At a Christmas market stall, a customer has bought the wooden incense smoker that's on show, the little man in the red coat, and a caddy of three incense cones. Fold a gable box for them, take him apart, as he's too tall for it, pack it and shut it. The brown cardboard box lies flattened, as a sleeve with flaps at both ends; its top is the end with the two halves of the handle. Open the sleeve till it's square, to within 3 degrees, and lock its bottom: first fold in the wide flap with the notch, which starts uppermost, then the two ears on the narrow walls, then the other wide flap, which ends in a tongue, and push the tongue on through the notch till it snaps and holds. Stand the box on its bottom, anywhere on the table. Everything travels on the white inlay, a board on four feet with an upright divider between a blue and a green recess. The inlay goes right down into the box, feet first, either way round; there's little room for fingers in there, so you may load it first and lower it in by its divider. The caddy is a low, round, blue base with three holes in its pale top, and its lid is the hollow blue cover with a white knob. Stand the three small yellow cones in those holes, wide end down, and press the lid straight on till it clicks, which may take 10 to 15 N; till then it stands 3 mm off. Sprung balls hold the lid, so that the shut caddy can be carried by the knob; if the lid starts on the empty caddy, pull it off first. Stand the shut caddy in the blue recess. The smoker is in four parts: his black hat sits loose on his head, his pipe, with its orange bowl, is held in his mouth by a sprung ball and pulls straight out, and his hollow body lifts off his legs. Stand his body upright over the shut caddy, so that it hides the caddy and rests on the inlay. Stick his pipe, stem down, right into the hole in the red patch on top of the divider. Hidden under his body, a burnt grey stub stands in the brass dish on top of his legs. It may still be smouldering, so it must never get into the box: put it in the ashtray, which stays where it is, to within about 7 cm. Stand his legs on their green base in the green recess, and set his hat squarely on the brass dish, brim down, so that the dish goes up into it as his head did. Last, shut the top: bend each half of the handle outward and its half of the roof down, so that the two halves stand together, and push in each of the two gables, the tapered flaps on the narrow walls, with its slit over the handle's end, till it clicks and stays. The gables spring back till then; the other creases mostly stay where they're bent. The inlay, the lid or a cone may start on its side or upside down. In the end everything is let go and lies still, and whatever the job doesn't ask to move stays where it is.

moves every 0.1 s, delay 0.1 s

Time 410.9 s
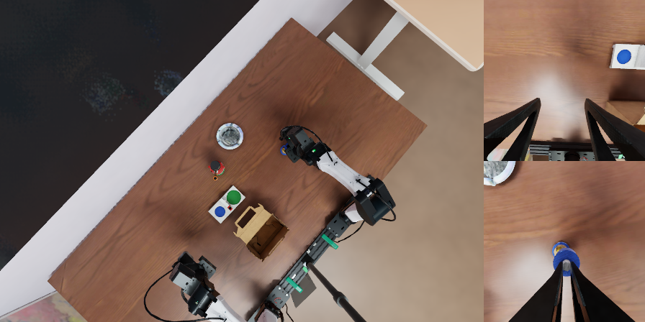C582 R548816312476594526576501565012 L457790195481597515567502574061

R491486503503499503490
R491490503503499503490
R491493504502499502490
R491496503
R492496503
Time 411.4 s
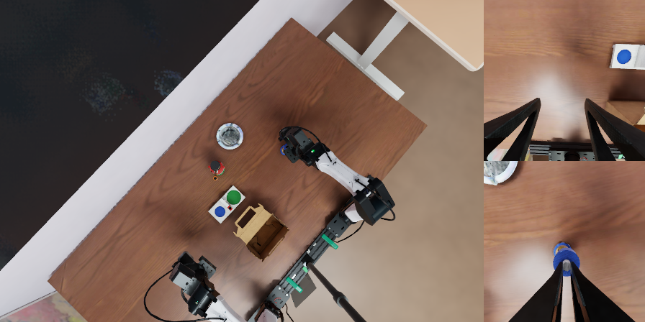C582 R547817311476594526576501565012 L457790195481597515567502574061

R491495504502499502490
R492497502501499501490
R493495502
R492491503502499502490
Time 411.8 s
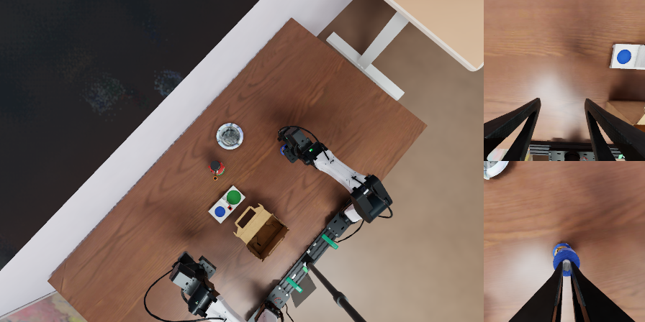C582 R547819312478594524576501565012 L457790195481597515567502574061

R492488503503499503490
R492487503503499503490
R492488503503499502490
R492488503503499502490
R492488504503499503490
R493488504503499503490
